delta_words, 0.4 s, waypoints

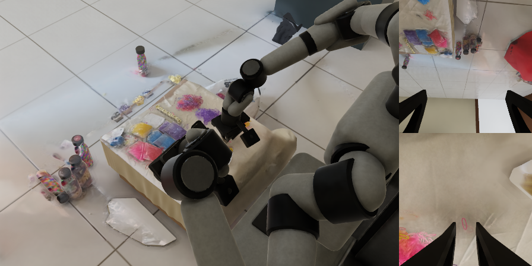R 93 905 713, 0 100 0, -81 0 -59, 23. L -47 591 408, -42 83 37, -64 2 -77, 89. Camera 921, 0 78 63, 100 0 0

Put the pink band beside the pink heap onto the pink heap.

R right 2 down 6 near 2 tipaway 0 close 1
